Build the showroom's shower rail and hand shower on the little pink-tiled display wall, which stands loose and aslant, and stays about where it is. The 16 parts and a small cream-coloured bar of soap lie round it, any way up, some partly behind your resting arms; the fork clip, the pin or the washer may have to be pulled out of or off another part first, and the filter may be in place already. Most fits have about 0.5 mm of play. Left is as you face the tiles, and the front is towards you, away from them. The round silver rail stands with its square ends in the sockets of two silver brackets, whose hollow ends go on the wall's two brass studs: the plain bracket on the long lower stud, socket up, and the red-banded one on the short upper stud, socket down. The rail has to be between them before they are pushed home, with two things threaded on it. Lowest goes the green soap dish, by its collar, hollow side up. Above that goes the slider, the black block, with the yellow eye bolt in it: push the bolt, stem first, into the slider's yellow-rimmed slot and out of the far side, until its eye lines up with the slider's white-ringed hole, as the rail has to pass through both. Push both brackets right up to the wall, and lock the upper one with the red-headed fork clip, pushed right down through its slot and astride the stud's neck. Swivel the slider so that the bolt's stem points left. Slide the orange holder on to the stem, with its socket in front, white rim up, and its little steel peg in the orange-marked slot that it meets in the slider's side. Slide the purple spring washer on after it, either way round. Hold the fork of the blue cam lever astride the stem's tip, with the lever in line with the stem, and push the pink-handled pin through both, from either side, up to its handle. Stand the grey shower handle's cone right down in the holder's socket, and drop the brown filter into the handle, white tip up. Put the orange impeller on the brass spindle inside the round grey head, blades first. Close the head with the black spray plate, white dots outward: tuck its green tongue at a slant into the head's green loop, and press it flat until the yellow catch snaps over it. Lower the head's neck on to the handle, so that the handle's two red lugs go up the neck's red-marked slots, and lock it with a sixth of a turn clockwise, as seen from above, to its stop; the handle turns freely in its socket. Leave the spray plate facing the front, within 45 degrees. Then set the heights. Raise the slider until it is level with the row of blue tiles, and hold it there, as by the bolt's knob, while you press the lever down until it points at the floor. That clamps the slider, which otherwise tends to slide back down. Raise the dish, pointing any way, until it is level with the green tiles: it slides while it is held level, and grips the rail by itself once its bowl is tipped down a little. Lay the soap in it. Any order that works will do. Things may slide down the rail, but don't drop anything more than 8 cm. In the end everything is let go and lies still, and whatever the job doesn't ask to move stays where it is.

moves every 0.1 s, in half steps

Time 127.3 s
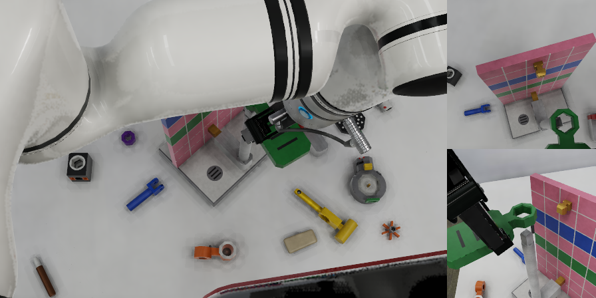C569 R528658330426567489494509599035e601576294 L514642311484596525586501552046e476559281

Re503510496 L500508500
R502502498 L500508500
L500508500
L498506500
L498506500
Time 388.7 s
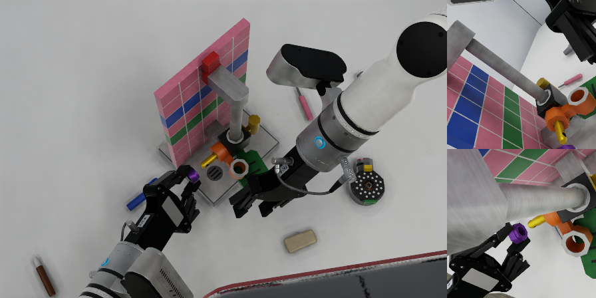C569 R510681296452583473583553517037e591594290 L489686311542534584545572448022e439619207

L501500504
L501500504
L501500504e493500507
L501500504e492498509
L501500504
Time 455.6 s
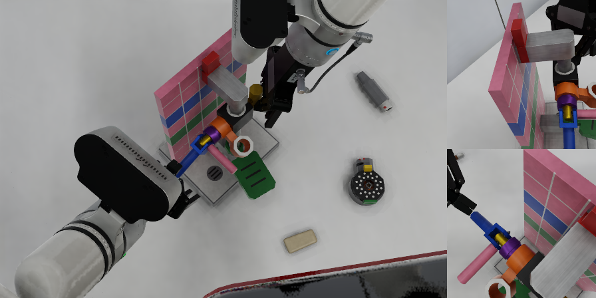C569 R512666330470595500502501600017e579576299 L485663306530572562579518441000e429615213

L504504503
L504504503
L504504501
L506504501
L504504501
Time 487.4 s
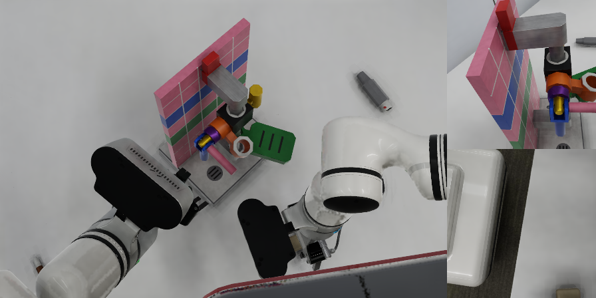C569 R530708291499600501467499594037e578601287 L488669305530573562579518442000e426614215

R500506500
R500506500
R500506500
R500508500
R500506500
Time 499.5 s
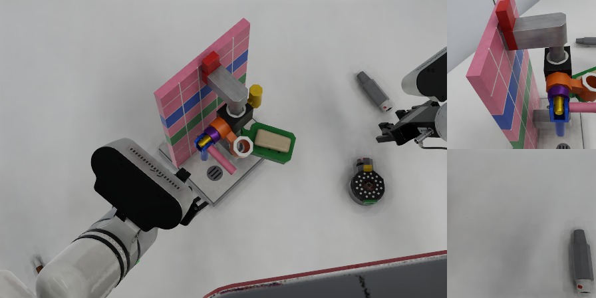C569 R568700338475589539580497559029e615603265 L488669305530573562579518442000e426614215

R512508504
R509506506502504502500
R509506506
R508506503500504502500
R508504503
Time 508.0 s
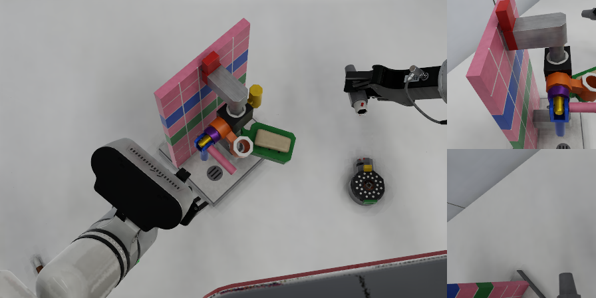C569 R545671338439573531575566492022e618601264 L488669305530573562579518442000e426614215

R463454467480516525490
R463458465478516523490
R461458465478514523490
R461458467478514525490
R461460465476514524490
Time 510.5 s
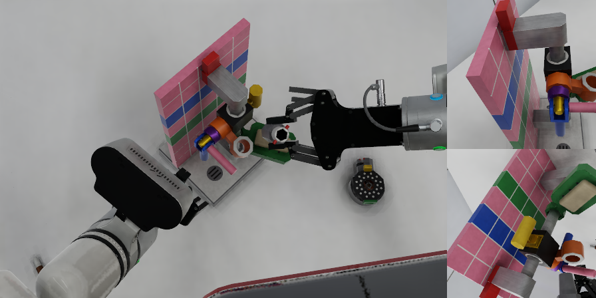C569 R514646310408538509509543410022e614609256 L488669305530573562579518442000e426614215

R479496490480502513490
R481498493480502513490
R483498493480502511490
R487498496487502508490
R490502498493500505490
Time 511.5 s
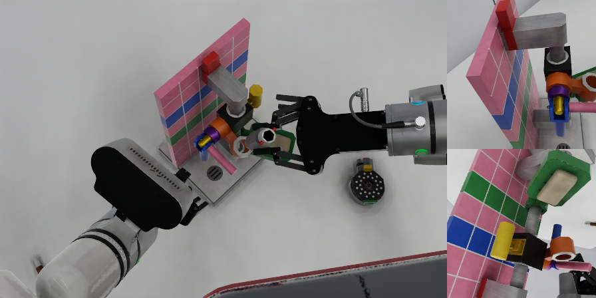C569 R510649309405531505504527404022e609612257 L488669305530573562579518442000e426614215

R494500501
R494500501
R496502501
R496502501
R496502501
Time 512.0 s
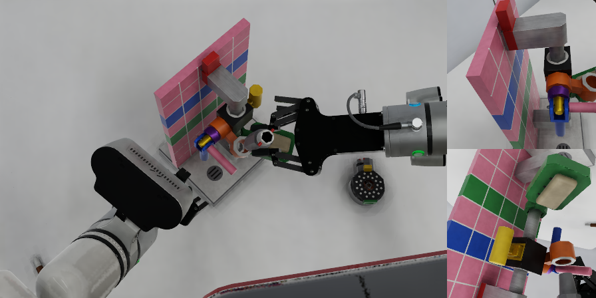C569 R509650309405531505504527404022e608612258 L488669305530573562579518442000e426614215

R494502501
R494502501
R494502501
R494502501
R493502503
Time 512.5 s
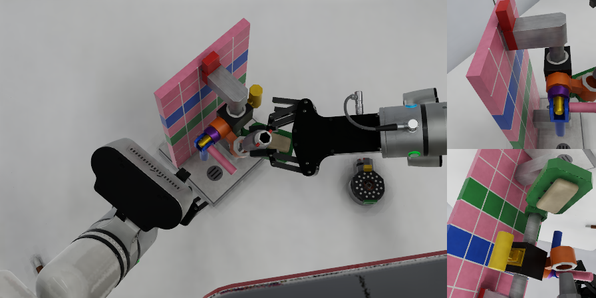C569 R509652310405531505504527404022e607613258 L488669305530573562579518442000e426614215

R496500501
R496498501
R496496501
R496496501
R496496499
R496496499
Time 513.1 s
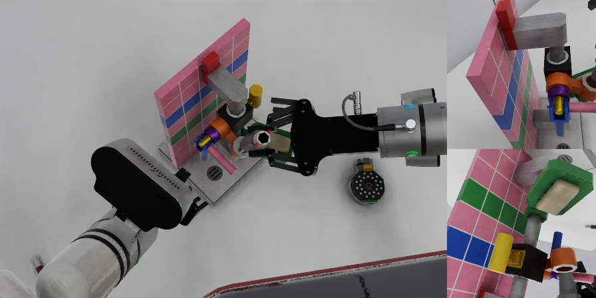C569 R508652310405530505504526404022e606613258 L488669305530573562579518442000e426614215

R498496502
hold
hold
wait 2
R500502500
R498502500
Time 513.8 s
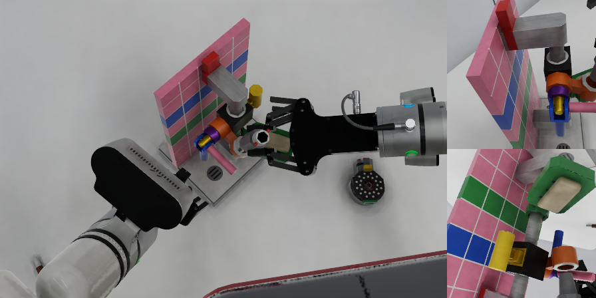C569 R508652310405530505504527404022e606613259 L488669305530573562579518442000e426614215

R498504502
R500506502
R500506502
hold
R498502500
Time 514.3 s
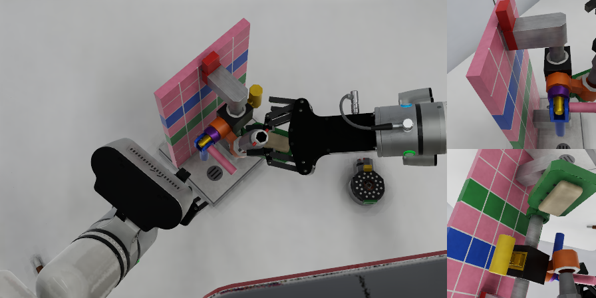C569 R508653310405530505504527404022e606613259 L488669305530573562579518442000e426614215

hold
R500504500
hold
R498504500
hold
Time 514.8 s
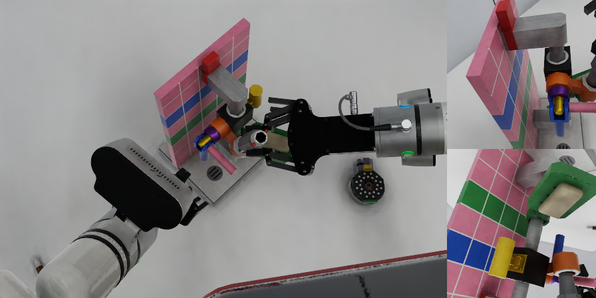C569 R508653311405530505504527404022e605613259 L488669305530573562579518442000e426614215

R498502500
R500504500
R500504500
R500504500
R498504500
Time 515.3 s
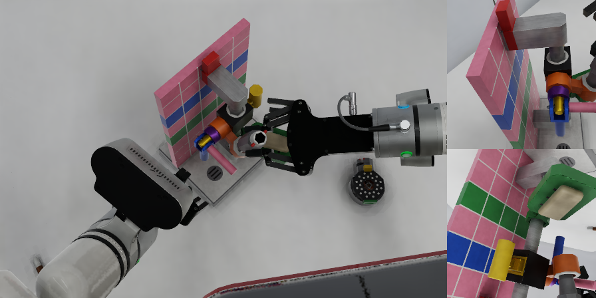C569 R508654311405530505504527404022e605613259 L488669305530573562579518442000e426614215

R498504500
R498504502
R500506502
R500506500
R500506500
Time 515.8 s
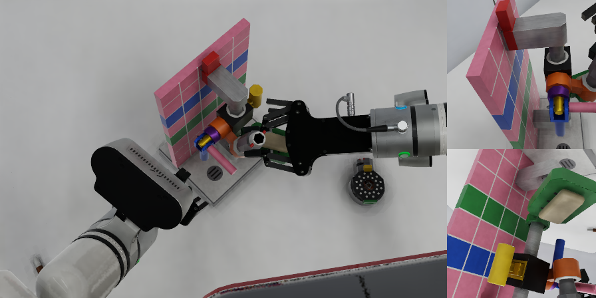C569 R507655311405530505504527404022e604614260 L488669305530573562579518442000e426614215

R498506502
R498506502
hold
R500504502
R500506502
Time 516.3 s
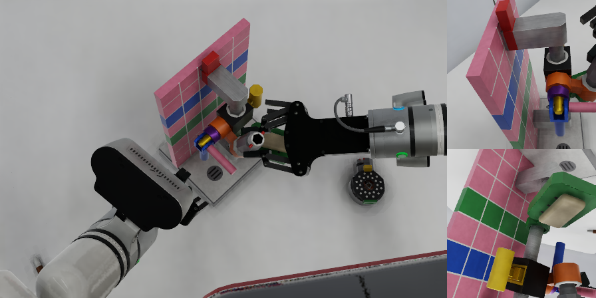C569 R507656311405530505504527404022e603614260 L488669305530573562579518442000e426614215

R500504502
R498504502
R498506502
R500504502
R500504502
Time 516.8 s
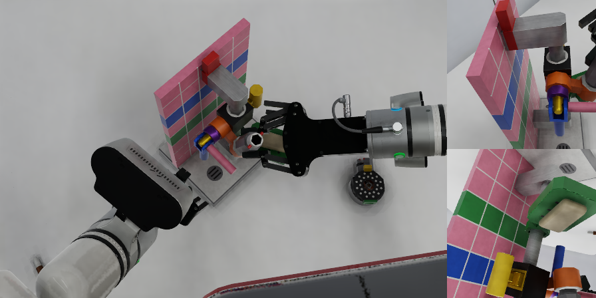C569 R507657311405530504504527404022e602614261 L488669305530573562579518442000e426614215

R498506502
R498504502
hold
hold
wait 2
R502500500498500500514 L500500500500500500523
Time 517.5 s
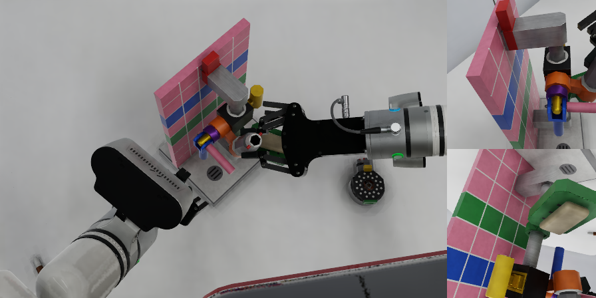C569 R506658312405530504504526404022e602614261 L488669305530573562579518442002e426614215

R502500500498500500512 L500500500500500500523
R502500500500500500510 L500500500500500500518
hold
hold
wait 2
R512498500 L488506496501508508500
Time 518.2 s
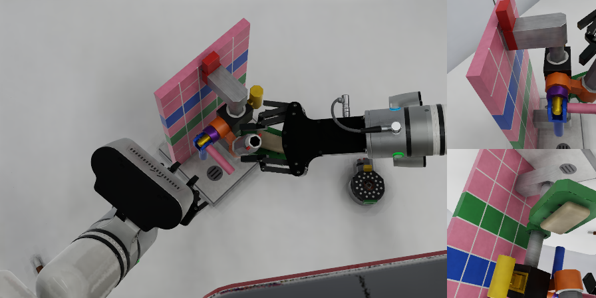C569 R507658312405530504504526404033e602614261 L487669305530573562578518441022e426613216

R522494500 L479510492499514516500
R528492501 L473512491497518518500
R527492498 L473510491497518518500
R523492498 L471510493499518518500
R520492499 L471512493499518518500
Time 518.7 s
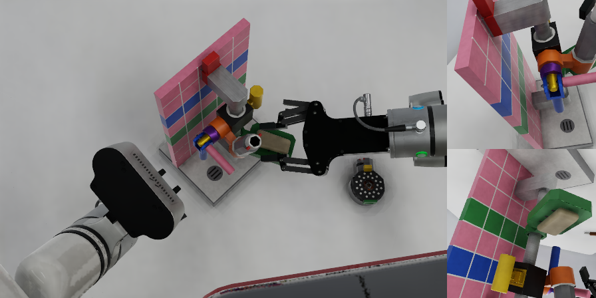C569 R513656311405530504504526403033e605613260 L481672303527578556565528429022e418608221

R512494500 L471512493497518518500
R504496501 L471512493497518518500
L471512493497518518500
L469512493497518518500
L471512493497520516500
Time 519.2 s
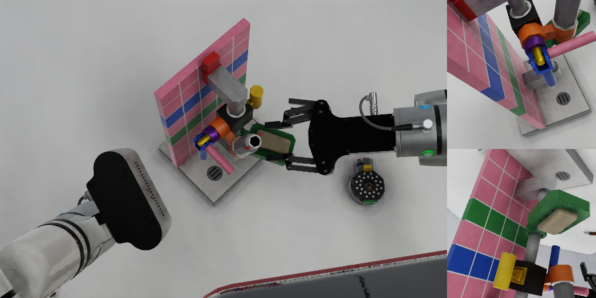C569 R514656311405530504504526404033e606612260 L475675301524583550547535419022e412601227

L471512493497520516500
L471510493497518516500
L471510493497520516500
L471510493495520515500
L468510495495518515500
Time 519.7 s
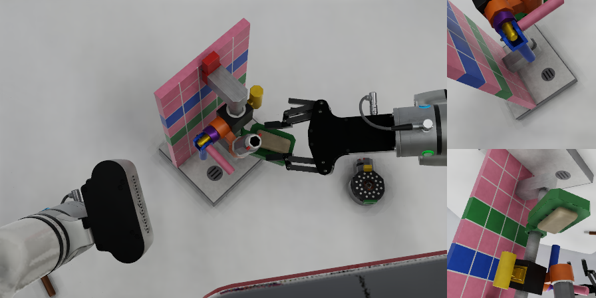C569 R514656311405530504504526404033e606612260 L468678299521588543527537411022e408593233

L470510495498520514500
L470512495498520514500
L470510495496520513500
L472508495496520513500
L470508495496520513500
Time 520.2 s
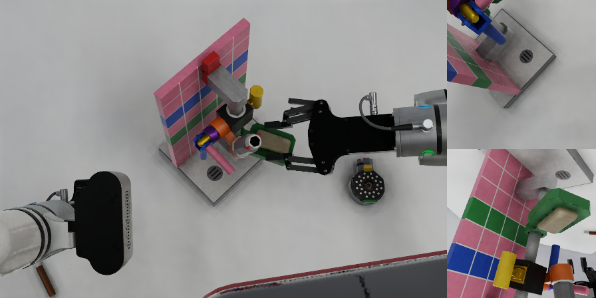C569 R514656311405530504504526404033e606612260 L461681297518591536505536407022e405586238

L470510495496520512500
L470510495496520512500
L470510495496520512500
L472510495496520512500
L470510495496520512500
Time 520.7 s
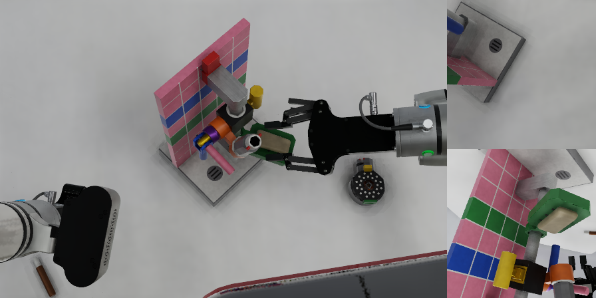C569 R514656311405530504504526404033e606612260 L454684294514594530483532407022e404580243

L470508495494520511500
L470508495494520511500
L472508497496520510500e500486510
L472510495494520509500e501490508
L471510493494520509500
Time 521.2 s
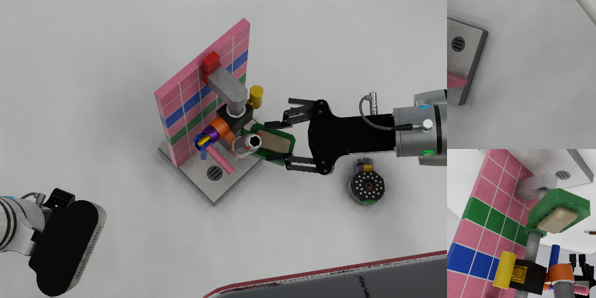C569 R514656311405530504504526404033e606612260 L447686292511597522462525411022e404575246

L472508495494520509500
L472510495494520509500
L472508497495520507500
L473510493493522507500
L470510495493520507500e502506500
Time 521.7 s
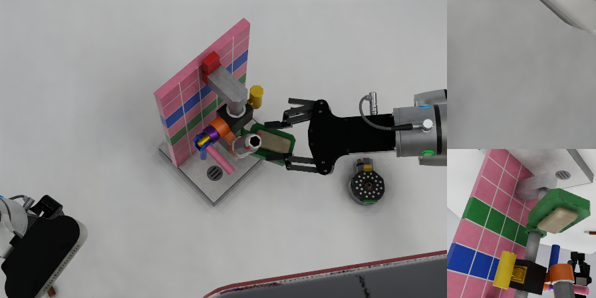C569 R514656311405530504504526404033e606612260 L440689291507599515442516420022e405573250

L474508496495518507500e501512496
L478510488493516505500
L481510491493516505500
L483508495495512505500
L487508496495514503500
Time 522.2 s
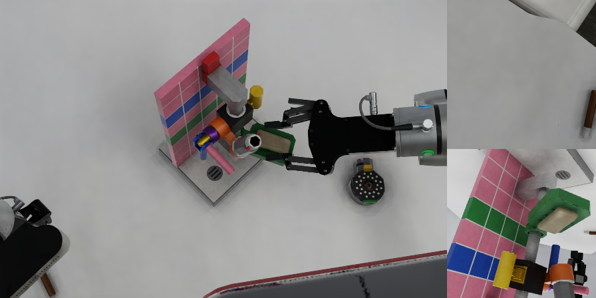C569 R514656311405530504504526404033e606612260 L435691289504599509430510429022e406574250

L487508496495514503500e501514496
L488506496495510503500e501516494
L489506492496508501500
L489506492496508501500
L490504496496508501500
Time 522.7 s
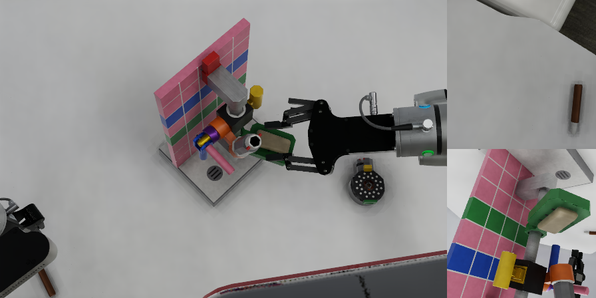C569 R514656311405530504504526404033e606612260 L431692288503600505423506436022e406575250

L492504497498506502500
L494504499498504502500
L494504497498506502500
L494504497498506502500
L494504497498506502500
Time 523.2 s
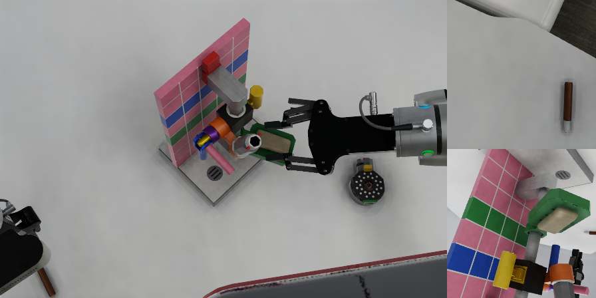C569 R514656311405530504504526404033e606612260 L430693288501600504420503440022e407576250

L496502497
L496502497498504502500e501510496
L496504497e501510496
L496504497498504500500
L495504495
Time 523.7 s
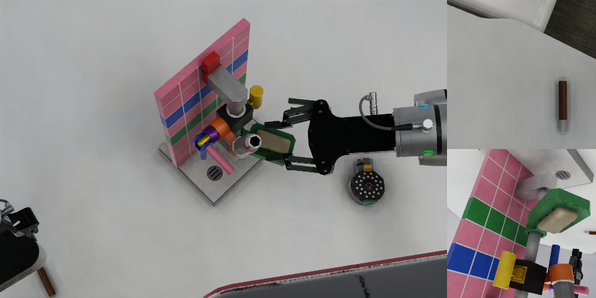C569 R514656311405530504504526404033e606612260 L429693287501600502417502444022e407577250

L494502497498502502500
L494502497498504502500
L496502499
L496504497498504500500
L496504497
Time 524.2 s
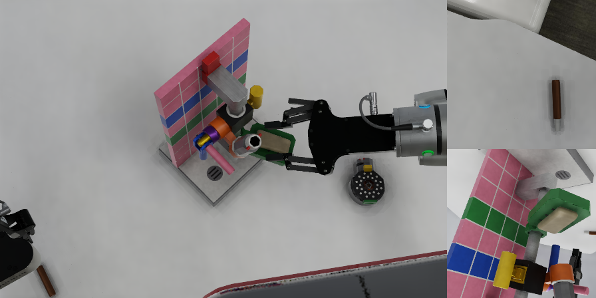C569 R514656311405530504504526404033e606612260 L427694287500600501416501446022e407577250

L498502498498504502500
L498502498
hold
hold
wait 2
L503508492
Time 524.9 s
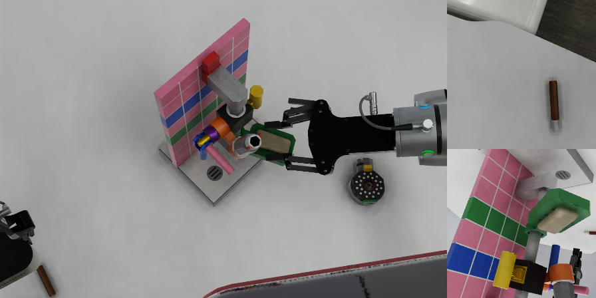C569 R514656311405530504504526404033e606612260 L427694287499600500415500447022e408578251

L509516483
L516520476
L516518476
L515516480
L510510488
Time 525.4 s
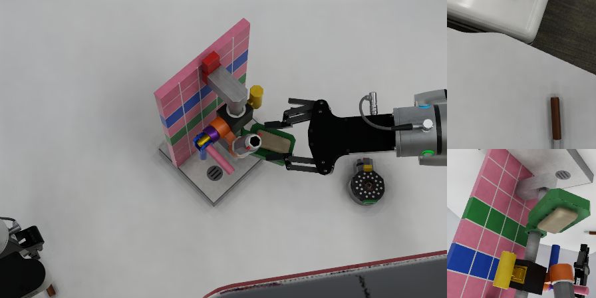C569 R514656311405530504504526404033e606612260 L429698282499600500415499447022e408580249

L508514491e500518488
L508518491e500522486
L507520485
L506516489
L505514493
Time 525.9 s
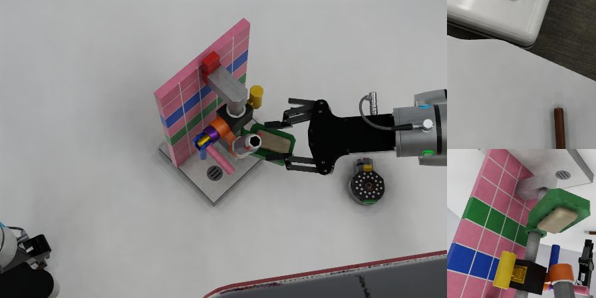C569 R514656311405530504504526404033e606612260 L431702280499600500415500448022e408584248

L505510493
L503510496
L500512498
L502514498
L503512496
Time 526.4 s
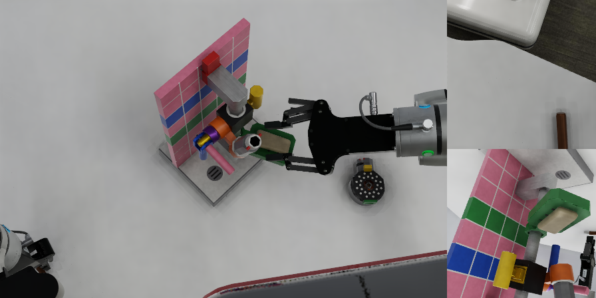C569 R514656311405530504504526404033e606612260 L431705280499600500415500448022e409586248

L502510498
L500510498
L500508498e502514490
L500508498e502514490
L501508496
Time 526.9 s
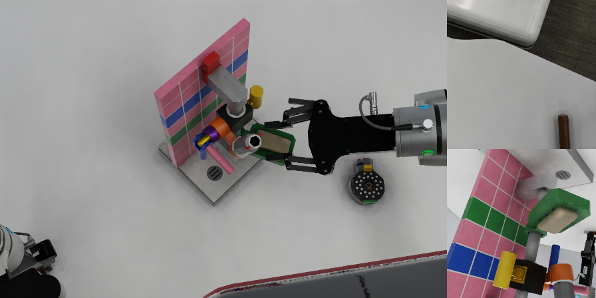C569 R514656311405530504504526404033e606612260 L431707279499600500415500448022e410588247

L500506498
L500504500
L500506500
L502506498
L502506498
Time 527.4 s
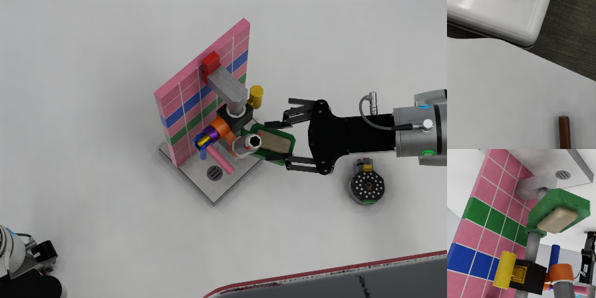C569 R514656311405530504504526404033e606612260 L431708279499600500415500448022e411589247

L502506498
L500506498
L500506498
L500506498
L502506498
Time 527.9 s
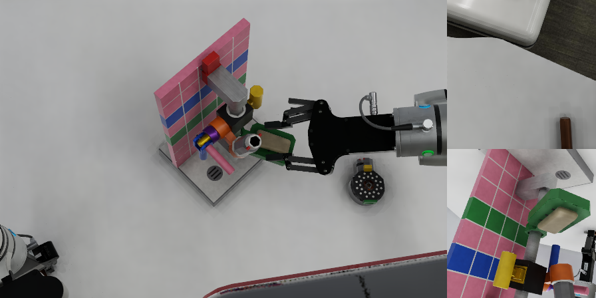C569 R514656311405530504504526404033e606612260 L431709279499600500415500448022e411590247

L500504500
L500502500
hold
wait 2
L502502498500500498491
L502504498500500498491
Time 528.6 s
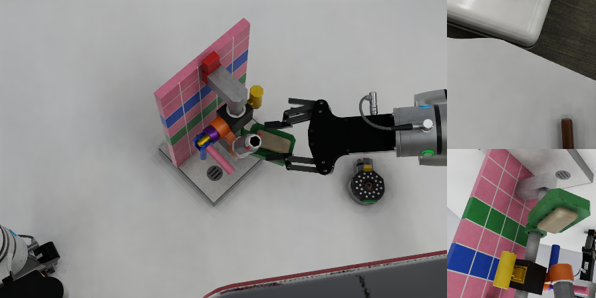C569 R514656311405530504504526404033e606612260 L431710279500600500415500448017e411590246

L500506500500500500493
L500504500
hold
hold
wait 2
L500500500500500500487
